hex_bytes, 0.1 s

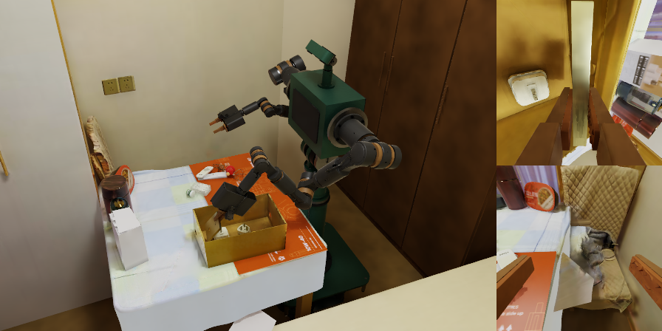R -172 1118 1973, -89 36 -29, -32 -1 95, 72. L -112 1120 1286, -57 82 -6, -79 -57 -24, 9. Camera 1270, 0 56 83, 100 0 0

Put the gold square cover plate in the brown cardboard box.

80080080080080080000084878D8948328537F7FFF
